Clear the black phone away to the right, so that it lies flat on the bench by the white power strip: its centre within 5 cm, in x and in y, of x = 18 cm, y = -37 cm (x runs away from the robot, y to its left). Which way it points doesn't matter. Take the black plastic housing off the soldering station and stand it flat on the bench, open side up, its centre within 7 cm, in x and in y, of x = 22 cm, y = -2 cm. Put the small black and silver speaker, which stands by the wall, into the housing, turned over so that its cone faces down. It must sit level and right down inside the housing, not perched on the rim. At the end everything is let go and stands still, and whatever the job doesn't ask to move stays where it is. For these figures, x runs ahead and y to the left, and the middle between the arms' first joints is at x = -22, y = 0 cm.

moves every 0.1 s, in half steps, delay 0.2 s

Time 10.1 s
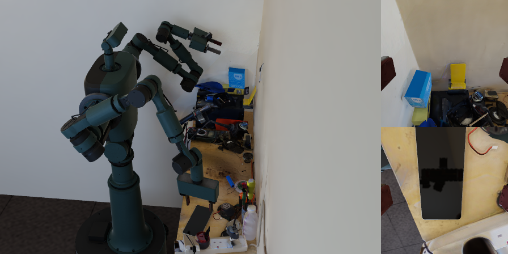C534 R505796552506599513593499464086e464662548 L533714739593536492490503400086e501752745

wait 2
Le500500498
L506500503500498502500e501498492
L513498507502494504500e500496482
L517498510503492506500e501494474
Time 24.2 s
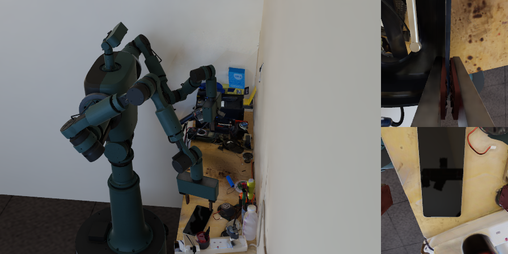C534 R505795551506599513593499464086e463661549 L520776652505600496469498405002e479754693

L471520487505494506500e496508502
L479514492e498506502
L487508495e498504500
L494504499e500502500
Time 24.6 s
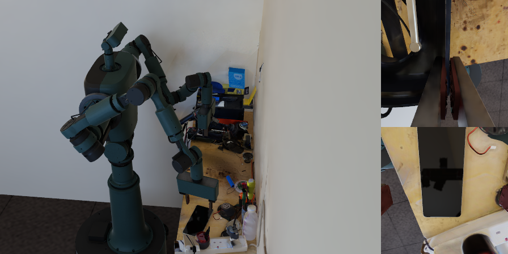C534 R505795551506599513593499464086e463661549 L513780649501600500473500404002e479756693

hold
hold
hold
hold
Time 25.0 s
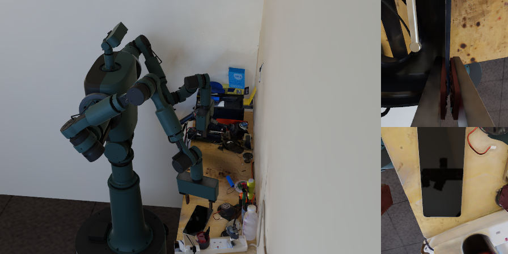C534 R505795551506599513593499464086e463661549 L513781648501600500472500404002e479756693

L499512488
L498522478
L496538462
L495550446
L494564436
L493576428
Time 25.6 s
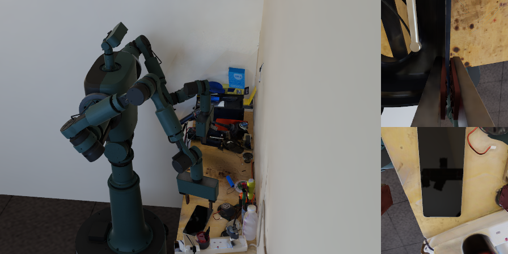C534 R505795551506599513593499464086e463661549 L512788641500600499473500404002e477756691

L495578446
L495576466
L497566486
L500554496
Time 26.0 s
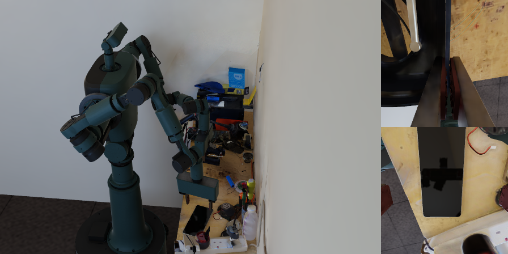C534 R505795551506599513593499464086e463661549 L511805629500600499473499404002e474756689

L498536500e505506510
L500524500
L502512502
hold
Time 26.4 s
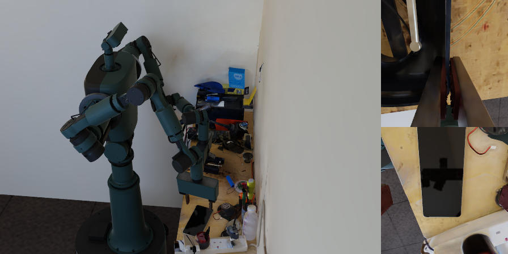C534 R505795551506599513593499464086e463661549 L511814628500600499473499404002e474759690

hold
hold
L500500500500500502526
L500500500500500502525
L500482500500500500514
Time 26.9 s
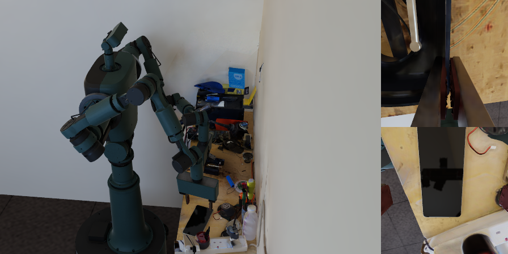C534 R505795551506599513593499464086e463661549 L510814628500600500473500404012e474759690

L500466500
L510444501
L520426504
L541434506
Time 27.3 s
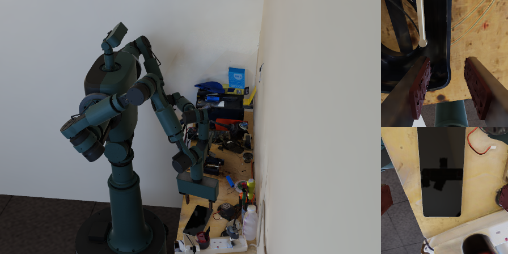C534 R505795551506599513593499464086e463661549 L511808629499600500473500404026e476755689

L555454511
L545470510
L531478505
L514488503
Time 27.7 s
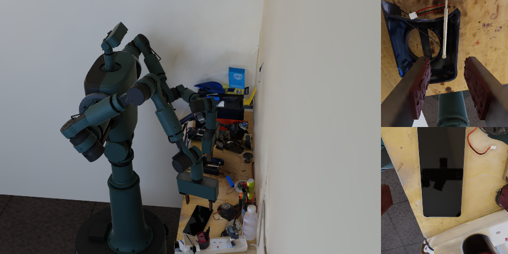C534 R505795551506599513593499464086e463661549 L521797630500600500473500404026e480746689

L502496500
hold
hold
L515504511497500492540
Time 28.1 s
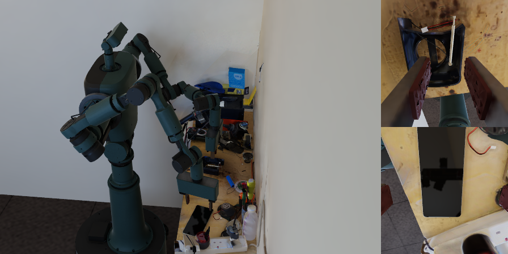C534 R505795551506599513593499464085e463661549 L522795631500600500473500404026e482744689

L532506521496500484540
L556510539491500471529
L576516553488498459511
L589524566487498453500
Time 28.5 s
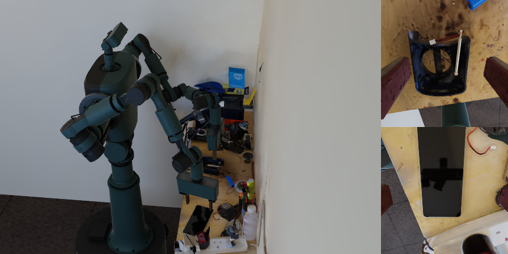C534 R505795551506599513593499464085e463661549 L530795634514599495473499404069e482752696

L595524569487500451500
L582520562490500457500
L569516551492500463500
L548514536493500475500e480544542
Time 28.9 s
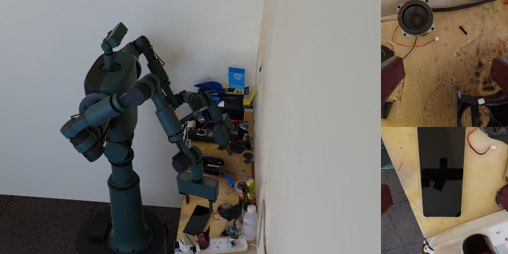C534 R505795551506599513593499464085e463661549 L549799648547587487473500404070e483770712

L530506523494500484500e478532520
L515504511497498492500
L504502504
hold
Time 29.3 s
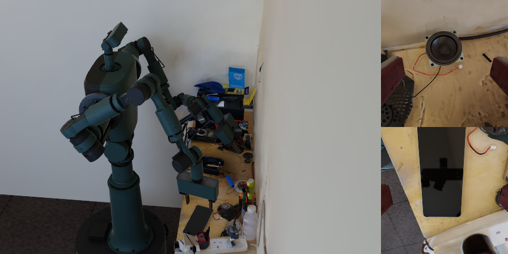C534 R505795551506599513593499464085e463661549 L557800653559579484473500404070e480777721

hold
hold
L512516497500496502500
L521532492500490502500
L531546489500486500500
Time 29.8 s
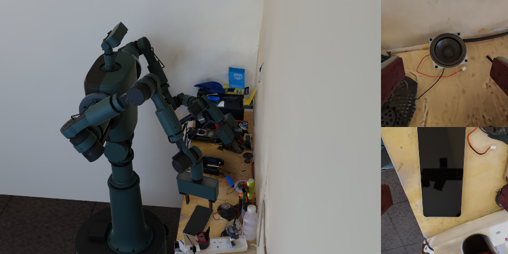C534 R505795551506599513593499464085e463661549 L557801653559579484474500403070e480777720

L537554484500486498500
L529542489500492500500e493494475
L522526494e494496482
L510512497
